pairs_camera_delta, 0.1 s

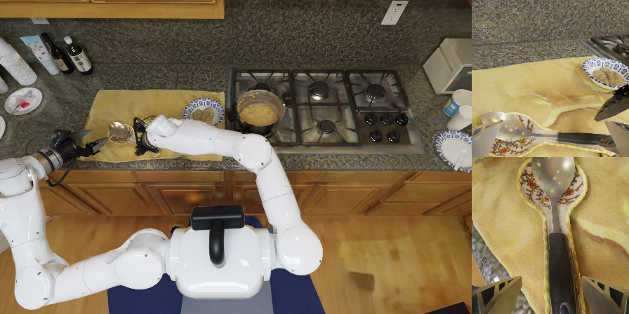R -380 -55 1152, -51 9 86, 55 -73 41, 46. L -512 -84 1030, 45 -50 75, 89 32 -32, 85. Camera 1075, 1 -48 -87

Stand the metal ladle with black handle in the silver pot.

R: position x=+3 y=+4 z=+18 rotation rx=+0.0 ry=-0.9 rz=-1.9 grip=+1 | L: position x=+0 y=+0 z=+0 rotation rx=+0.0 ry=+0.1 rz=+0.0
